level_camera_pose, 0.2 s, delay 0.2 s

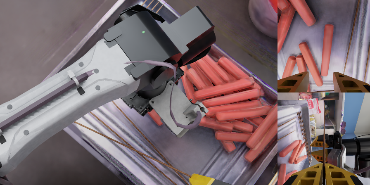R 93 619 16, -76 1 65, 0 -100 1, 1. L 19 656 174, 5 100 2, -71 5 -71, 28. Camera 1001, 0 97 26, 100 0 0
R523655254424501565500400501001 L505664293505600502429505429028

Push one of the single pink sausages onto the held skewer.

R523655254424501565500400501000 L505671291500600497424498435029
